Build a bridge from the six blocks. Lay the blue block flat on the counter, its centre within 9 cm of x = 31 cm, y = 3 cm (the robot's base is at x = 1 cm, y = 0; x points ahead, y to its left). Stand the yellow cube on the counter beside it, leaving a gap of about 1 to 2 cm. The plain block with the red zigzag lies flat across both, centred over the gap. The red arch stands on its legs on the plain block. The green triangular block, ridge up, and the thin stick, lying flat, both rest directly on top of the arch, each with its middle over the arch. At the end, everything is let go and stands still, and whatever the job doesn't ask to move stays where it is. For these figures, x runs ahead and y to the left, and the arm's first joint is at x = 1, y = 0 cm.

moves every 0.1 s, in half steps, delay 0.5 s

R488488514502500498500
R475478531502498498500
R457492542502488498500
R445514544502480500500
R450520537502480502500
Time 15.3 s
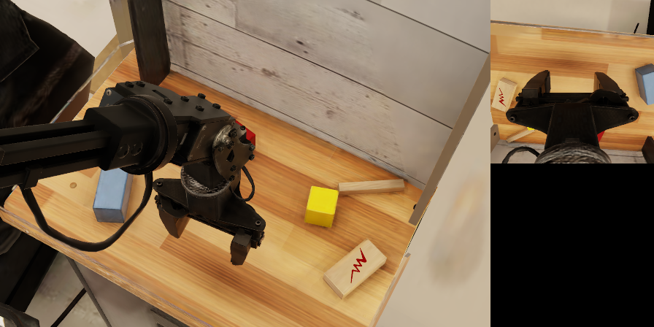C559 R492642317500600495409502542052

R450522539502480502500
R448522547502480500500
R448520547502480500500
R453520543502482500500
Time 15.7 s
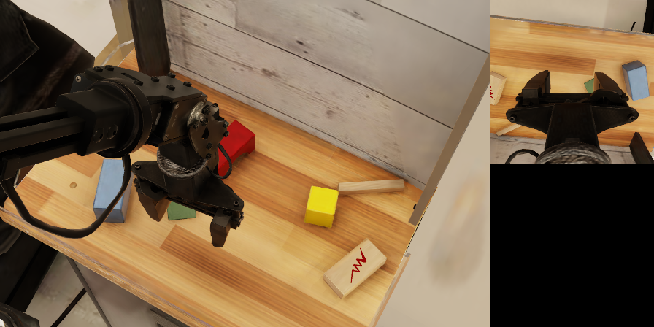C559 R484640323501600497407502537052

R458520536502484500500
R465520529500486500500
R472516524500490500500
R481512519500492500500
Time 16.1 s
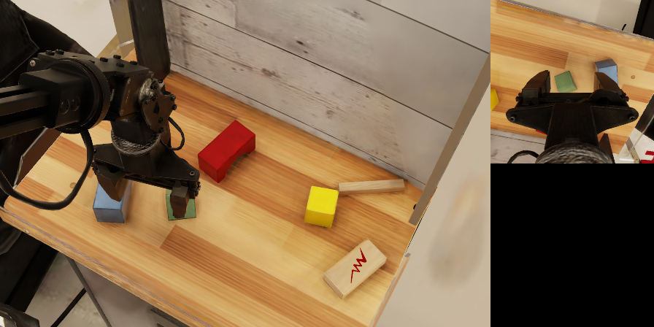C559 R475644331501600499403501524052

R486514514
R488518510500496500500
R489518508
R489516508498496500500
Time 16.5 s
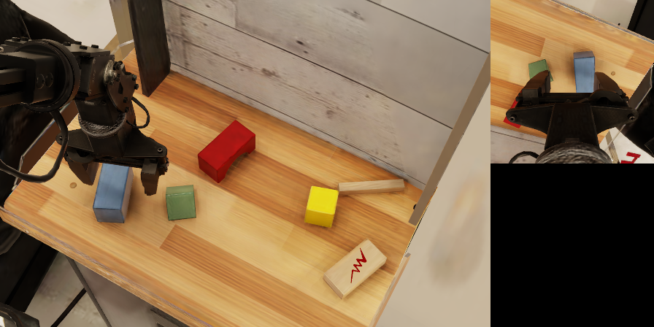C559 R468647336501600501401501515052

R489518506
R493514507
R500508502
R502504498498498500500
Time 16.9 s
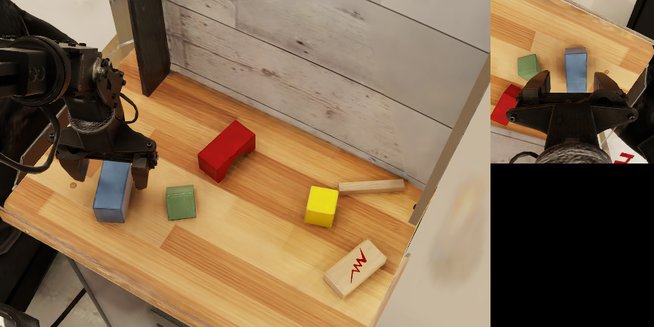C559 R466649338501600501401501512052

hold
hold
hold
hold
